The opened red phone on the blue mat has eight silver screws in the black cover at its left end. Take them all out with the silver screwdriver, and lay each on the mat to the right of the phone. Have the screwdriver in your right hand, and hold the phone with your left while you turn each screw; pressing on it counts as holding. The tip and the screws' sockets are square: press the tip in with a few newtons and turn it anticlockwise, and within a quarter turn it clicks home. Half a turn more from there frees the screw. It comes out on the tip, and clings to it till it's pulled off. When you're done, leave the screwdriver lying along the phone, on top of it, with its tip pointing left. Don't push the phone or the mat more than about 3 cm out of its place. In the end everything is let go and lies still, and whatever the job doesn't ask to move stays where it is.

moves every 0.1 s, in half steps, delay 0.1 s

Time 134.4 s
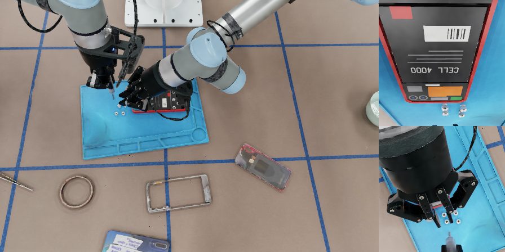C565 R456668360500600500473500404015 L463691362428570496505500400022

L716518556
L721506564
L682496556
L630494542
L583494528
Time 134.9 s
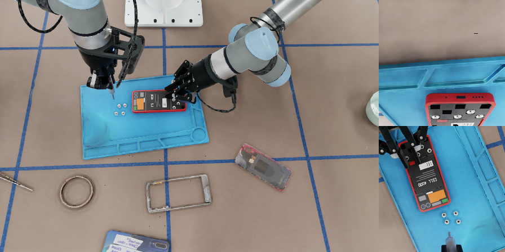C565 R456668360500600500473500404015 L496694371428570496505500400022

L545494516
L522496507
L510496502
L504498500
hold
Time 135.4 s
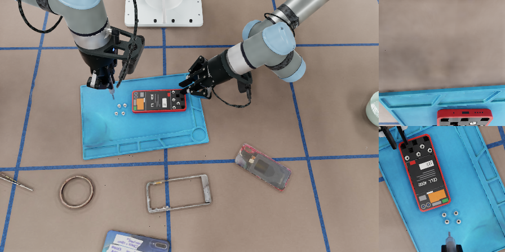C565 R455668360500600500473500404015 L502693373428570496505500400022

hold
L496500500
L496500500
L496500500
hold
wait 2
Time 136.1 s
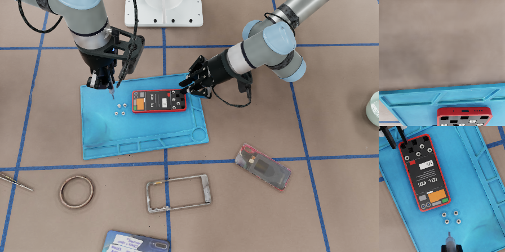C565 R455669360500600500473500404015 L501693373428570496505500400022

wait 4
R510504500500502500490
R536512498500512500490
R576522495500524500490
R622532495500538500490
R662538497500552500490
R690538504500560500490
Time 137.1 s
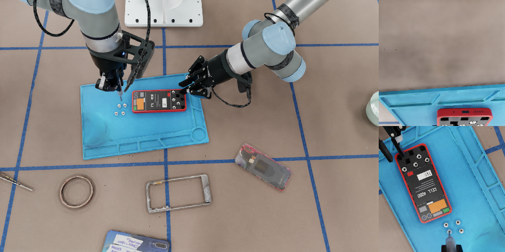C565 R465671360499600500462500407015 L501693373428570496505500400022

R704536511500564500490
R701528517500562500490
R679520520498556498490
R641512518498544498490
R595506514498528498490
